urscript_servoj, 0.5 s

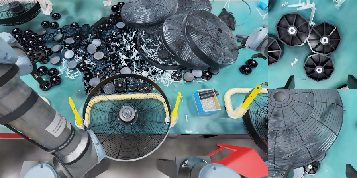R joints -112 -109 -103 -41 104 9, 572 -587 236, 36 11 -93, -43 -86 -27, 87. L joints -50 -118 -111 -42 96 85, 493 555 71, -7 7 -99, -71 -70 0, 88. Camera 86 -5 819, 42 0 -91, 0 -100 0
servoj([-1.9549, -1.9017, -1.7911, -0.7167, 1.8167, 0.1526]) # right
rq_move(2) # right
servoj([-0.8701, -2.0582, -1.9366, -0.7289, 1.6737, 1.4887]) # left
rq_move(0) # left

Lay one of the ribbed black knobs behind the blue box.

rq_move(0) # right
servoj([-0.8580, -2.1522, -1.9623, -0.6095, 1.6737, 1.4922]) # left
